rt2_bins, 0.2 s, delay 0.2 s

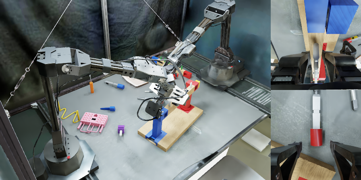R 46 -67 41, 15 10 -98, 58 -81 1, 48. L -115 24 162, 10 -49 -87, 98 19 1, 20. Camera -573 586 755, 63 -49 -60, -62 -79 0

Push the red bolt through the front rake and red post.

0 129 129 122 128 128 128 59 128 128 128 128 128 128 255
